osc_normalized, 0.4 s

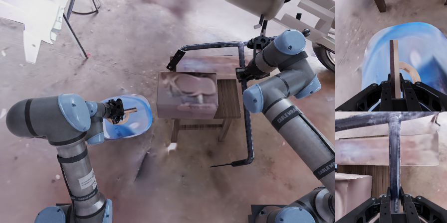R 534 -287 509, 19 16 -97, 5 -99 -16, 23. L 566 285 108, 35 -27 -90, -93 -21 -29, 20. Camera 0 3 1381, 41 1 -91, 1 -100 -1

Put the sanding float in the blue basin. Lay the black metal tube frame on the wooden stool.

[-0.003, 0.021, -0.297, 0.000, 0.001, -0.004, 1.00, 0.000, 0.000, -0.159, 0.000, 0.000, 0.000, 1.00]
